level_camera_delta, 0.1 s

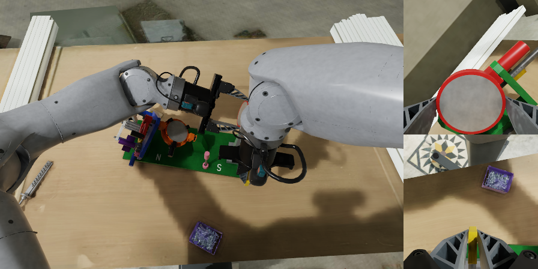R 101 520 154, -4 97 -26, -99 0 15, 8. L 100 502 315, 96 26 -13, -28 69 -67, 65. Camera 757, 0 89 46, 100 0 0

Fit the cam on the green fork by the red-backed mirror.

R501500503500500500492 L500500500500500500459
